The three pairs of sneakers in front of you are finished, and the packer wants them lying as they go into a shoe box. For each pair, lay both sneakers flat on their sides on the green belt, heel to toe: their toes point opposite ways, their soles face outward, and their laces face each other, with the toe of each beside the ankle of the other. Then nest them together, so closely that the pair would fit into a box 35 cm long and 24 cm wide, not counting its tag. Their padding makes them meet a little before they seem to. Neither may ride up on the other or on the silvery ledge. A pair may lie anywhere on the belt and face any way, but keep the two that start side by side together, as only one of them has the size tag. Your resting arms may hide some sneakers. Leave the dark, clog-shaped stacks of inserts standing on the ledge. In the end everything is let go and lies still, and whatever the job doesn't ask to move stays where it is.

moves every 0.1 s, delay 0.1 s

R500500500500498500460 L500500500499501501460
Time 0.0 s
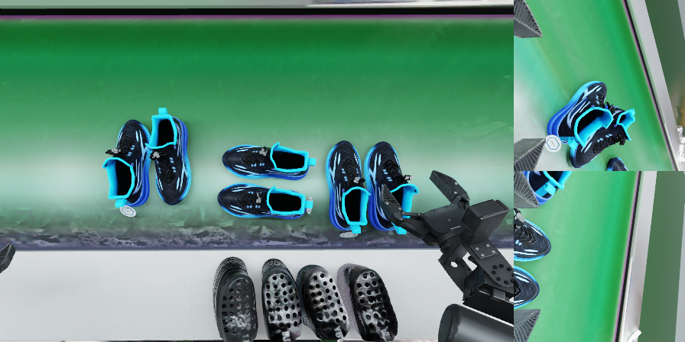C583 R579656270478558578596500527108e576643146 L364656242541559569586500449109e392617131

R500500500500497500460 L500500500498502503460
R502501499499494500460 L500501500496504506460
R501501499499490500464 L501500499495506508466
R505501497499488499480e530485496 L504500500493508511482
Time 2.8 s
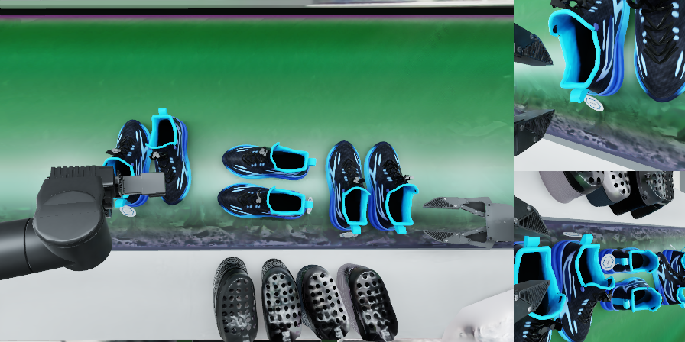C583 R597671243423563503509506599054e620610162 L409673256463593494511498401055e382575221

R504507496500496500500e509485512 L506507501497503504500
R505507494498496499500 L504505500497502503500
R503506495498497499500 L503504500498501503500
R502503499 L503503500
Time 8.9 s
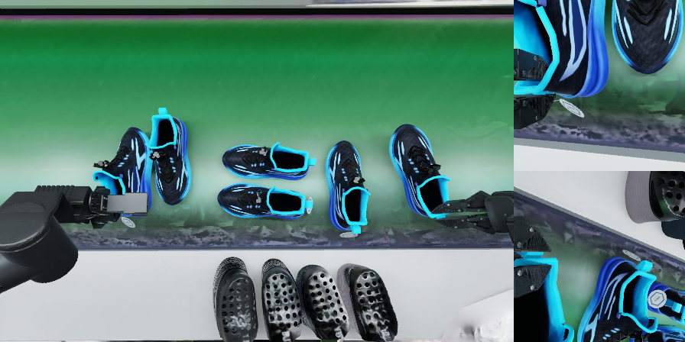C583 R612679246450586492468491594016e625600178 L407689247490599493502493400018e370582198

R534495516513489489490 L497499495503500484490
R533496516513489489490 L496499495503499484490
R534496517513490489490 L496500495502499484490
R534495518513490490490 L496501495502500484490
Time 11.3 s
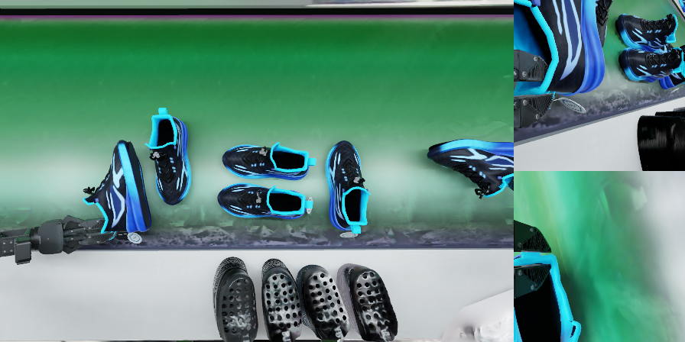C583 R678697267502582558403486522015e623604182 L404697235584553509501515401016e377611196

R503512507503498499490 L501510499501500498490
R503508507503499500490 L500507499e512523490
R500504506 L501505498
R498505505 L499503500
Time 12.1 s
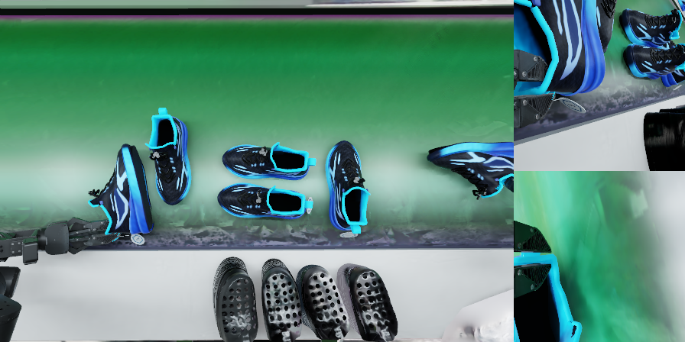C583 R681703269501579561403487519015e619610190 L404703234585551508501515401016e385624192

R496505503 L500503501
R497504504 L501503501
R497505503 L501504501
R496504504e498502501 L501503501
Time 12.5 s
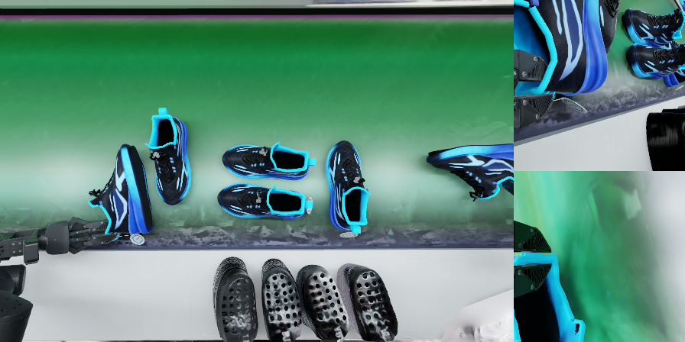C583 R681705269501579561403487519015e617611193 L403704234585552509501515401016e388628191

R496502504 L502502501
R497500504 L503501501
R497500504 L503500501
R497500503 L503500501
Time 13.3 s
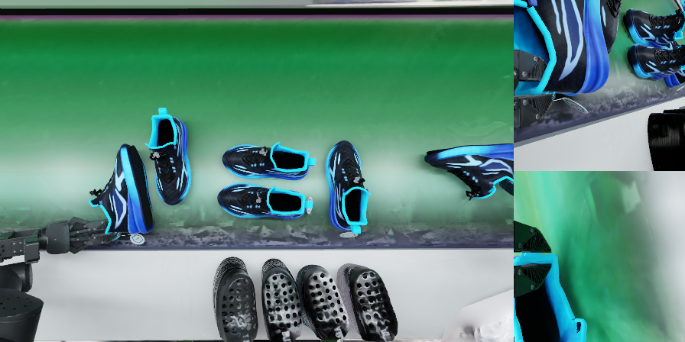C583 R679706270501579561403486519014e617611194 L403705234585552509501515401016e391631191

L502500500
L502500500
hold
hold
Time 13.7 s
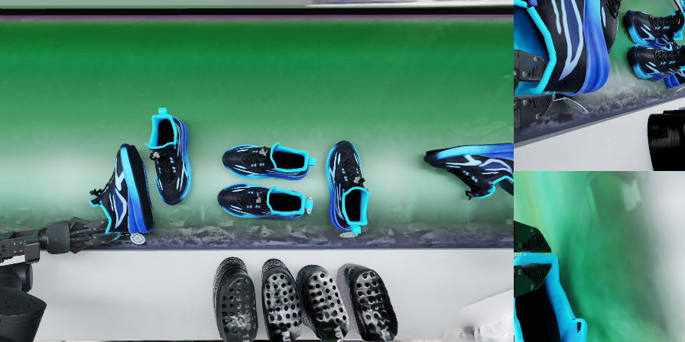C583 R679706270501579562403486519014e617611194 L403705234585552509502515401016e391630191

hold
hold
hold
hold
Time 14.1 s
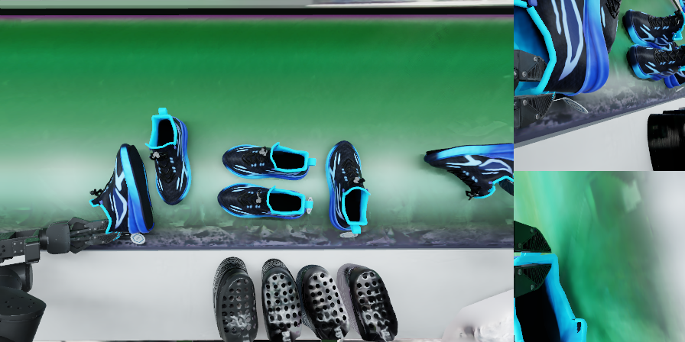C583 R679706270501579562403486519014e617611194 L403705234585552509502515401016e391630191

hold
hold
hold
R500500500500500500529 L501501500500500500528
R500500500500500500529 L500501500500500500528
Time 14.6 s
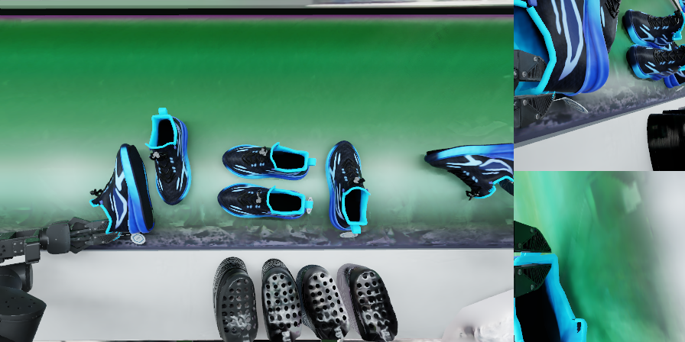C583 R680706270501579562403486519016e617611194 L403705234585551510502516401017e391630191

R500501500500500500525 L500500499500500500524
R499502500500500500511 L498500500500500501510
R498502499e501501496 L498500500
R497502499
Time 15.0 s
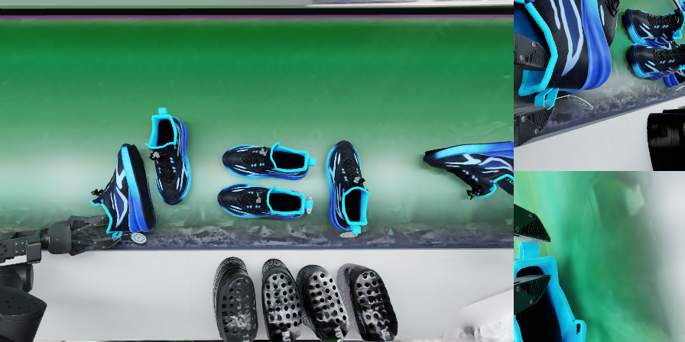C583 R680706270501579562403487519041e617611194 L404705234585552509501515401043e391630191

hold
hold
R501497497500500500511 L497498499500500500511
R501495494500500500511 L494496499500500500511
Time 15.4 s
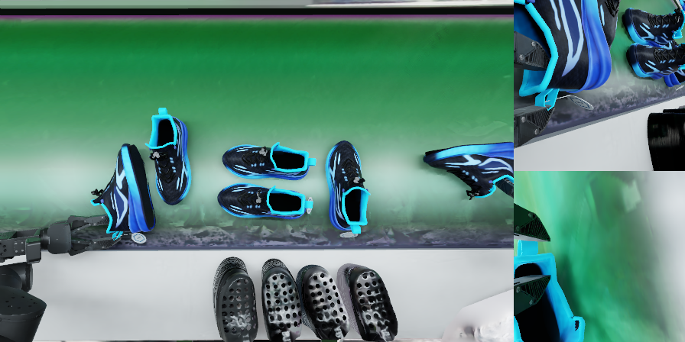C583 R679706270501579562403486519043e617611192 L403705234585552509501515401044e390630191

R501490488500500499509 L488492498500499500508
R500487482 L484489496
R493482476499495500500 L482486496
R487481474499493501500 L483485498e493493499
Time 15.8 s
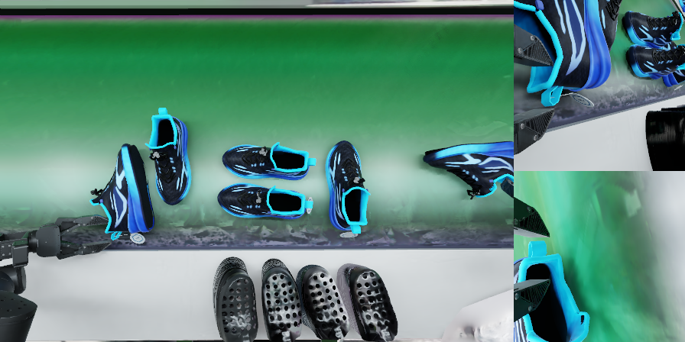C583 R679701266501577563403486519052e621607182 L398701232585552509501515401053e388628191

R480481478500490500500 L491485507e485481503
R473483480501487500500 L498485514
R478490484500490501500 L501490506498502501500
R477492487500490501500 L505489512499501502500e483472506
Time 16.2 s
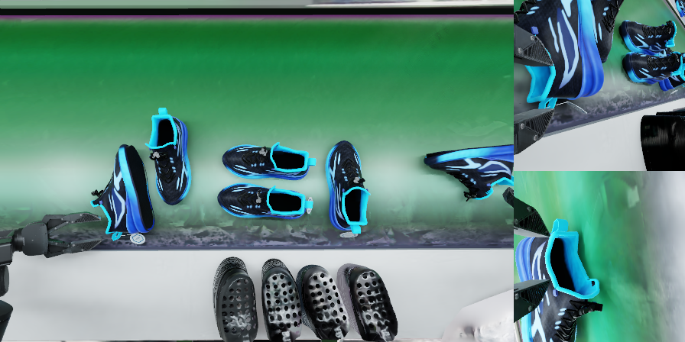C583 R671692260491575565401484505052e626597169 L395695235585552510502516401053e382620192

R470487493502487501500 L510488519
R470487493502487502500 L509484526
R470489492502488502500 L511485525500500501500
R467487493503487502500 L512487524499500502500e488471504
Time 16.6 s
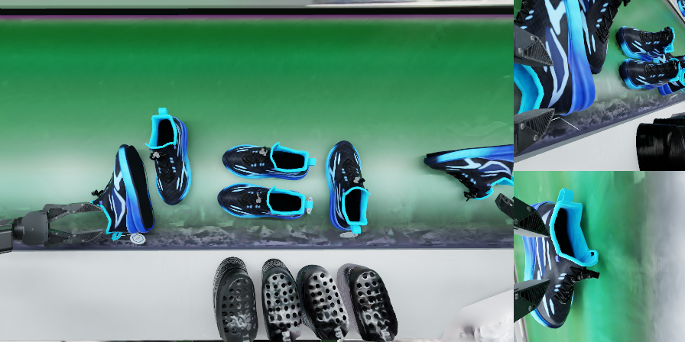C583 R660687257478573564402482487053e626593164 L399691242584554509501514401053e377610196

R469488494503488502500e500491488 L511486523e490476501
R470489494503487501500e500491491 L513483528502499500500
R466490492503485501500 L514485526501500501500
R470491494503488502500 L512486524501499501500
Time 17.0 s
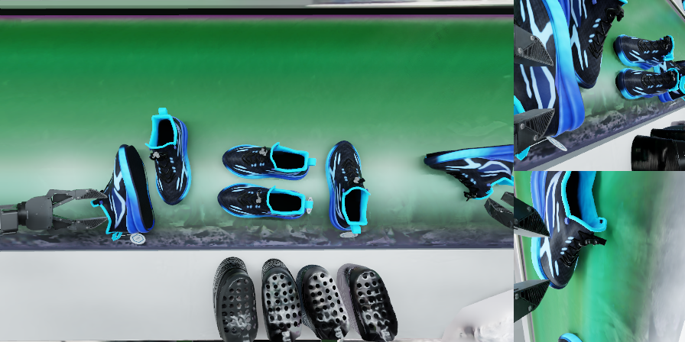C583 R648681255464570562407481468053e626591159 L403687251583556508501513401053e374601198

R470492493503488502500 L512488523500499501500
R466491494503486502500 L513489524499500502500
R471493495502488502500 L513489522
R470494495503487502500 L513489523
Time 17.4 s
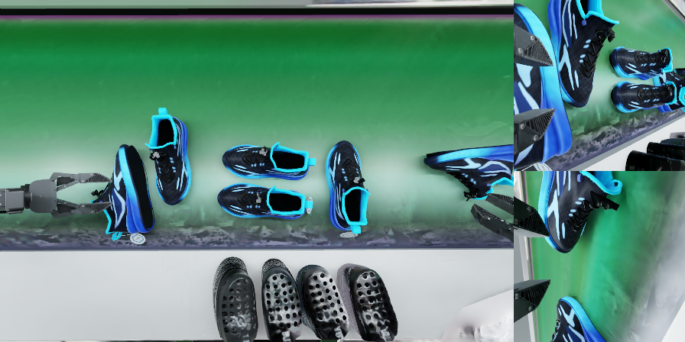C583 R635678253451566557415481450053e625591156 L408683260581558509502512401053e373596200

R465494493504485502500 L514490525500500502500
R469497494502488502500 L513491523
R470498494502488502500 L514490524
R465498493503485502500 L514492526500500502500
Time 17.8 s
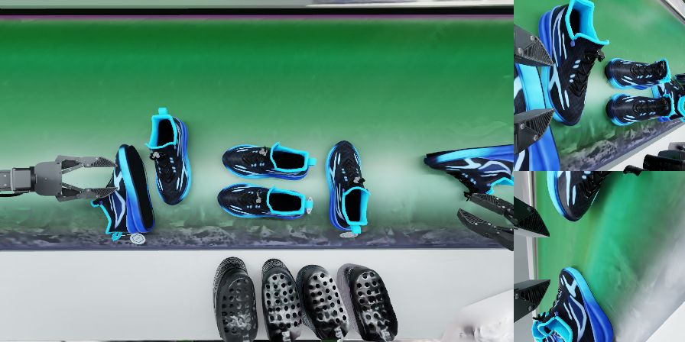C583 R623675251440562550427481435053e625591156 L412679270580559509502512401053e374593203

R469499495503487501500 L513493523
R469500495503488501500 L514492524500500501500
R464500493503485502500 L514495526499500502500
R468500494502487502500e503495512 L513495524
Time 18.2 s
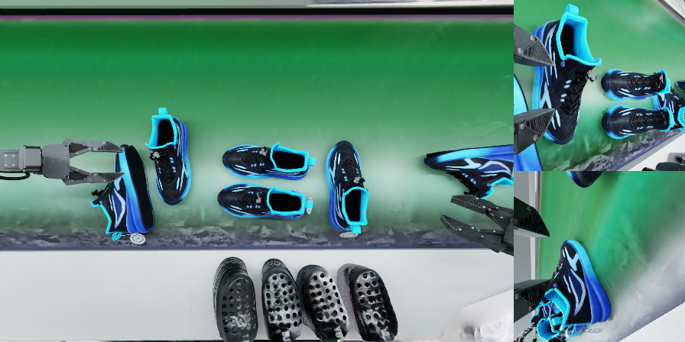C583 R611674248430559540441484421053e626591158 L417677279579561508502510401053e376592208

R469500495502487502500e504495514 L512496524500500502500
R465502492503485502500 L513498526
R469502493502488502500 L513497523
R469501494502488502500 L512499523500500502500
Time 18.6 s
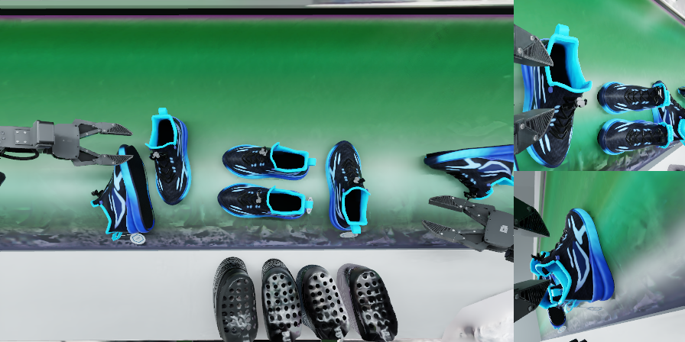C583 R600674246422556530456486411053e627590162 L422675288578563508502510401053e380592214

R464500493503485502500 L512502526499499503500
R469500494503487502500 L513499523
R471501494502488502500 L511500522500500502500
R471501494502488502500 L510502521499499503500
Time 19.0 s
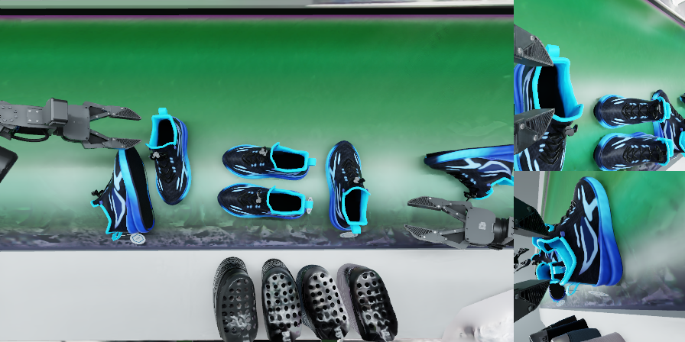C583 R588674244417553518473489404053e627589169 L427674298576564508502510401053e385593221

R473500495502489502500 L512502519
R483501495501493501500 L506501512
R488503495500494500500 L504502508500500502500
R487502496500494501500e497484534 L503502507499500503500
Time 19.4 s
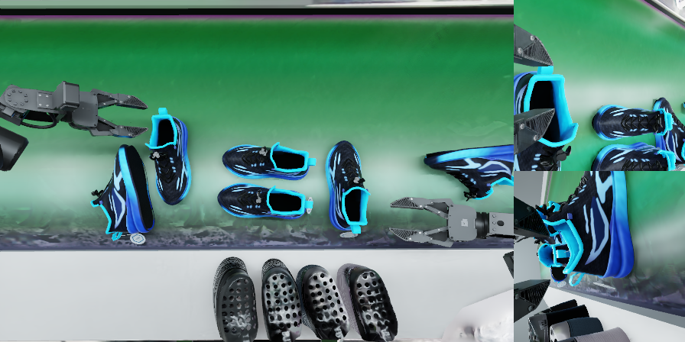C583 R578673243414550508487493401053e628584180 L431675305574566508503509400053e391595227

R487505491499493500500 L504500508499500503500
R490504493499496500500 L502501506
R491501497500497500500 L501502504500500502500
R491500498500497501500 L501502503500499502500
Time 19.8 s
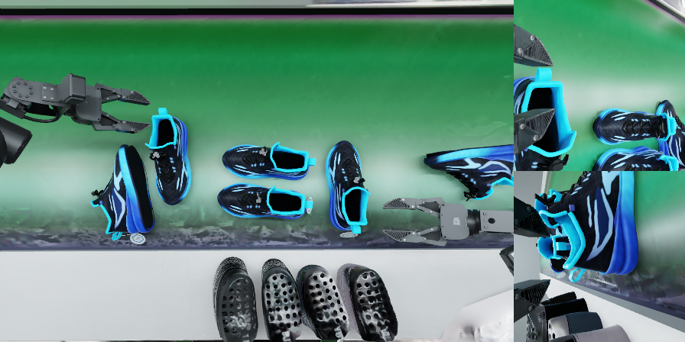C583 R574674241413550502494493400053e627580189 L432675308573568508503508400053e393595229

R492500497e498498511 L501501502499499502500
R494501498500498501500 L501501500499500502500
R494501497 L500501500
R494502498500498500500 L500502500500500502500
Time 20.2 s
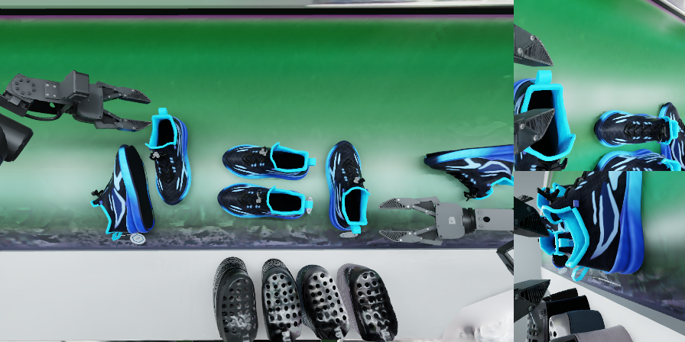C583 R572674241413549499498494400053e626579193 L432675309571570508504507400053e393593229

R494501498
R496500499
R497500499
R497500499
